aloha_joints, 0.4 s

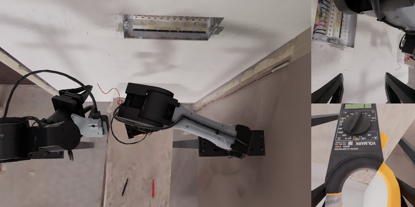R joints 72 160 57 13 -10 56, 58 -33 -275, -17 8 -98, 26 -96 -12, 78. L joints -85 38 31 -39 -35 27, 116 109 161, 62 -51 -59, -72 -10 -68, 59. Camera -2 3 918, 14 -8 -99, -1 -100 8
[-1.478, 0.668, 0.539, -0.680, -0.614, 0.467, 0.60, 1.248, 2.787, 1.003, 0.234, -0.181, 0.981, 0.80]

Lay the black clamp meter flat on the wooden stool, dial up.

[-1.478, 0.668, 0.539, -0.680, -0.614, 0.467, 0.60, 1.339, 3.027, 1.146, 0.293, -0.003, 1.218, 0.39]
